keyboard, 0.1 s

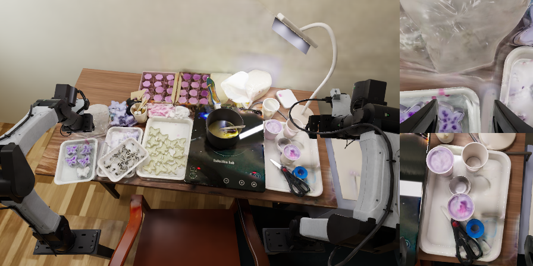R 403 615 402, 0 88 47, 100 0 -1, 98. L -435 814 522, 0 95 33, 100 -2 6, 46. Camera 916, 2 85 53, 100 -3 0

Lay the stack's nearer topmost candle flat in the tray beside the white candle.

L> d18 r3 w15 i1 x1
